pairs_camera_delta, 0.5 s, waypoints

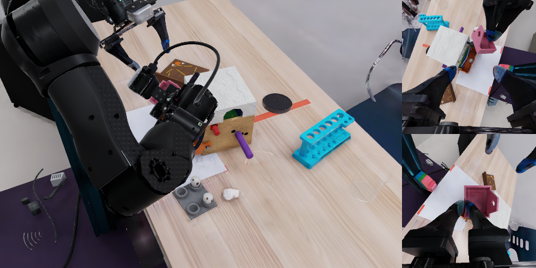R -80 -55 862, -34 -5 94, 54 -83 15, 3. L -105 -162 892, 52 82 22, -73 57 -37, 75. Camera 771, 0 -69 -73

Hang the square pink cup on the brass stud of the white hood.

R: position x=-15 y=-15 z=+30 rotation rx=-12.7 ry=+1.3 rz=+14.7 grip=-3 | L: position x=-39 y=-27 z=+59 rotation rx=-4.8 ry=-12.4 rz=-15.9 grip=-5
